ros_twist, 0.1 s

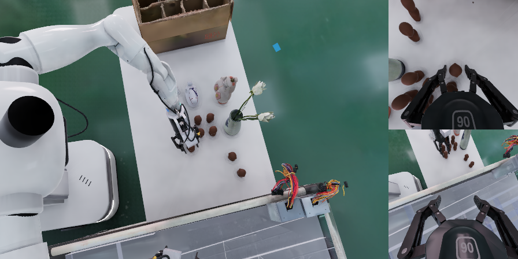R 342 -353 339, 27 44 -85, 94 -32 13, 95. L 425 24 39, 17 -48 -86, -94 -34 0, 56. Camera 404 -215 1333, 4 24 -97, 99 -15 0

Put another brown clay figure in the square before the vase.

right_twist: {linear: {x: 0.000, y: 0.000, z: 0.000}, angular: {x: 0.00, y: 0.00, z: 0.00}}
right_gripper: {position: 0.094}
left_twist: {linear: {x: -0.029, y: 0.042, z: 0.087}, angular: {x: -0.01, y: 0.02, z: 0.02}}
left_gripper: {position: 0.056}
